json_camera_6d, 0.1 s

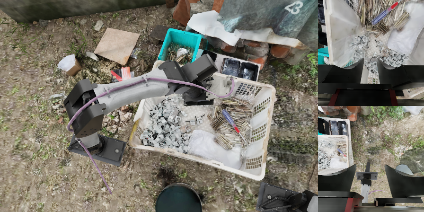R 533 14 503, 24 -27 93, 95 25 -18, 87. L 139 -27 815, 56 26 79, -9 96 -25, 39. Camera 1196, -13 -22 -97
{"right": {"position": [0.533, 0.014, 0.503], "rotation": [0.183, -0.932, -0.313, 0.953, 0.246, -0.176], "gripper": 0.087}, "left": {"position": [0.139, -0.027, 0.815], "rotation": [0.825, -0.063, -0.561, -0.095, 0.964, -0.248], "gripper": 0.039}}

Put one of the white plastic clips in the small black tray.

{"right": {"position": [0.533, 0.014, 0.503], "rotation": [0.183, -0.932, -0.314, 0.953, 0.246, -0.176], "gripper": 0.087}, "left": {"position": [0.134, 0.001, 0.815], "rotation": [0.827, -0.136, -0.545, -0.027, 0.959, -0.281], "gripper": 0.040}}
